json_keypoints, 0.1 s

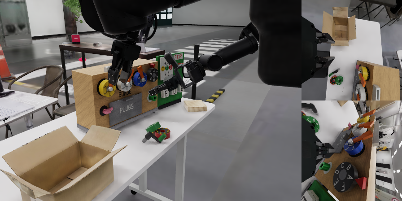R 512 -121 149, 76 41 -50, 47 -88 1, 0. L 411 211 296, 24 16 -96, 9 -99 -14, 47. Camera -128 780 500, 55 -76 -33, -81 -58 0
{"right": {"points": [420.2, -169.6, 209.1, 507.1, -111.9, 149.0, 516.6, -129.5, 149.1]}, "left": {"points": [381.2, 191.7, 410.3, 413.5, 177.6, 290.8, 407.5, 243.9, 300.3]}}

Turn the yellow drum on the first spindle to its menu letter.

{"right": {"points": [420.3, -169.8, 209.1, 507.1, -111.9, 149.0, 516.6, -129.5, 149.1]}, "left": {"points": [398.3, 212.0, 396.5, 416.4, 202.8, 273.5, 409.3, 268.9, 286.1]}}
